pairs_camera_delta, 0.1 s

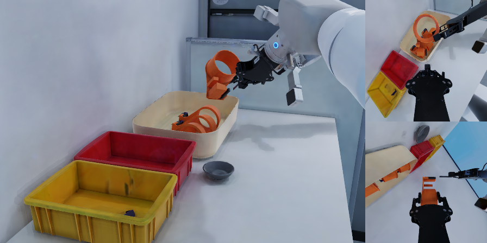R 143 -125 1034, -83 34 -44, 33 -34 -88, 53. L 141 -90 917, -37 40 84, 93 13 34, 1. Camera 453, 0 -94 -35

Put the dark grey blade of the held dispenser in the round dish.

R: grip=-41 | L: position x=-3 y=+14 z=+1 grip=-1
